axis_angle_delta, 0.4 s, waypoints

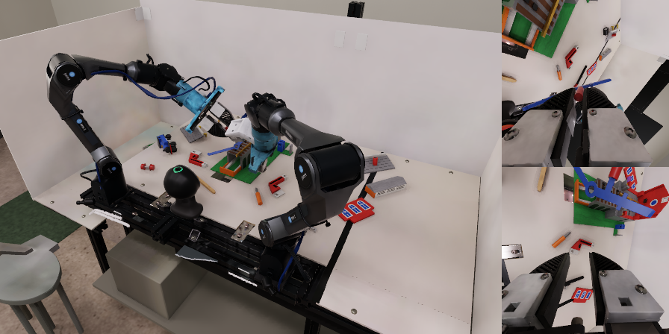R 190 -142 297, 46 19 -87, 87 6 48, 34. L 225 -3 336, 16 -80 -58, 48 -45 75, 13. Camera -543 -509 840, 71 40 -57, 49 -87 0

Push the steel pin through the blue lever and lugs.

right position: -1.9 -1.1 -4.7; rotation: 0.28 0.44 -0.85 29.7; gripper: 3.4
left gripper: 0.0
